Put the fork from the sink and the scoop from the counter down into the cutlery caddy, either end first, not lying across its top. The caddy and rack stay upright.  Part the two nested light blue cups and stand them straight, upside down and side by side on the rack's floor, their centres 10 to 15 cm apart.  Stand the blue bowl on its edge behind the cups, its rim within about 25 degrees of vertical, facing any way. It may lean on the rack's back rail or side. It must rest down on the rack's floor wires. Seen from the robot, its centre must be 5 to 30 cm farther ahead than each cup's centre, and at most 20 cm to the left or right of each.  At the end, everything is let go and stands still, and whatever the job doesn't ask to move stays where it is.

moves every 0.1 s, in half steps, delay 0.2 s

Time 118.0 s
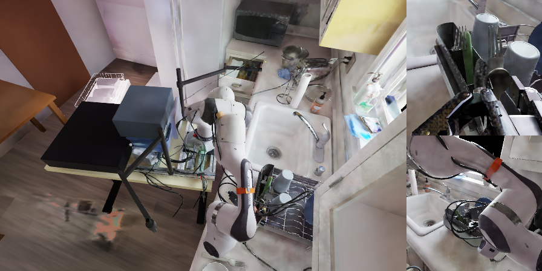C552 R566729331569539561569489429028e522649394

hold
hold
hold
hold
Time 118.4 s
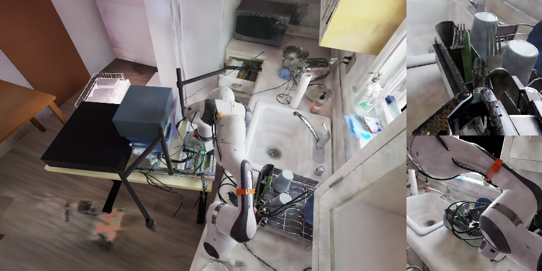C552 R566729331569539561569488429028e522649394

R501500502502500501516
R501500502502500501516
R501500502502500501516
R499500502502500501509
hold
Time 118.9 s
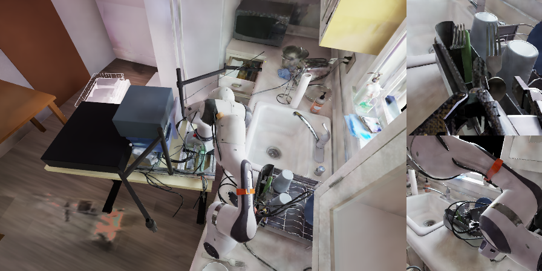C552 R567729331569539561569488429044e522649394

hold
hold
hold
hold
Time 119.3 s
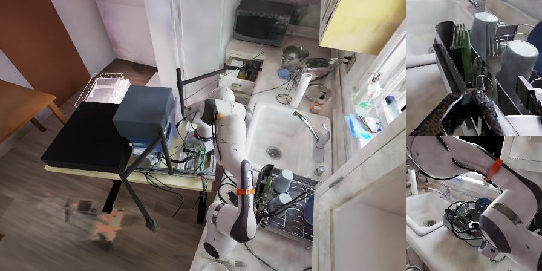C552 R567729331569539561569488429044e522649394

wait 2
R486454490500500500509
R471408479500500500509
R457364468500500500529
R451338462498500499522
